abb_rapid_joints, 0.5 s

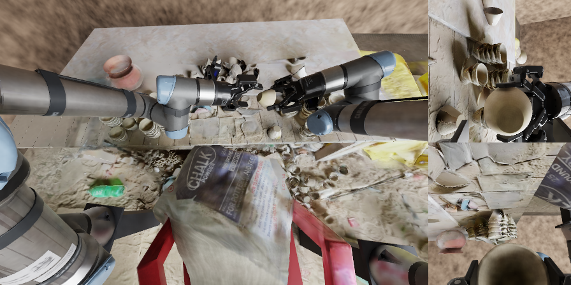R joints -59 -124 -108 4 147 137, 511 -94 166, -12 91 -41, -99 -13 1, 72. L joints -113 -122 -112 23 47 -63, 503 -43 195, 32 -87 -37, 4 -38 93, 88. Camera 138 39 584, 40 10 -91, 11 -99 -6
T_ROB_R: MoveAbsJ [-58.9,-124.1,-107.5,3.7,146.9,137.4], vmax, fine, tool0;
T_ROB_R: g_MoveTo 71.9;
T_ROB_L: MoveAbsJ [-113.0,-122.0,-111.6,23.0,47.1,-63.2], vmax, fine, tool0;
T_ROB_L: g_MoveTo 87.6;

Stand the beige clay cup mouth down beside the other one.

T_ROB_R: MoveAbsJ [-58.9,-124.1,-107.5,3.6,146.8,137.3], vmax, fine, tool0;
T_ROB_R: g_MoveTo 32.9;
T_ROB_L: MoveAbsJ [-114.2,-123.8,-109.8,23.6,48.2,-64.0], vmax, fine, tool0;
T_ROB_L: g_MoveTo 72.4;
